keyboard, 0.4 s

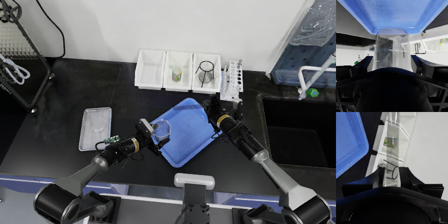R 169 692 462, -28 50 82, -23 -87 45, 19. L -17 793 390, 73 41 55, -60 0 80, 69. Camera 975, 1 85 53, 100 -2 0

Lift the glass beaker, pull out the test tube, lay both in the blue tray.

R> d6 f43 w4 k12 e7 j7 x6 L> x4
